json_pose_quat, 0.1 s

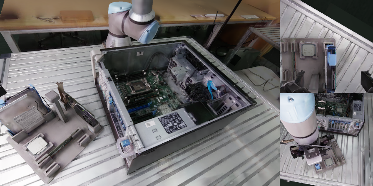R 396 -446 223, 0 -1 -100, -86 -51 0, 90. Camera 721 -273 495, -55 38 -74, 42 90 15
{"arm": {"position": [0.396, -0.446, 0.223], "rotation": [0.002, 0.869, -0.495, 0.003], "gripper": 0.090}}

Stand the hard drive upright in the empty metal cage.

{"arm": {"position": [0.389, -0.433, 0.151], "rotation": [-0.001, 0.865, -0.502, -0.001]}}
